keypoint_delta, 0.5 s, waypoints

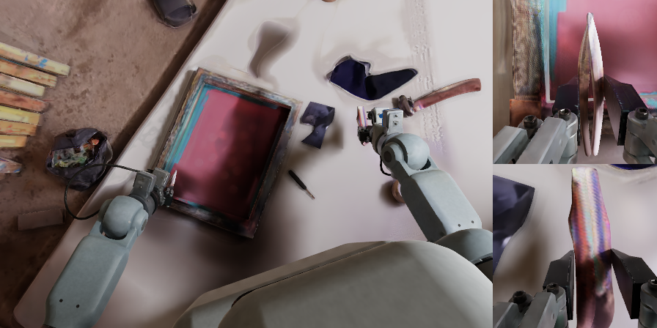R 359 1128 364, -3 87 49, 100 -1 8, 29. L -227 1122 181, 14 91 38, 94 0 -34, 18. Camera 1206, 0 98 22, 100 0 0

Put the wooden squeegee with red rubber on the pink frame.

R407498510547498508489498497 L545519555483500506517500494
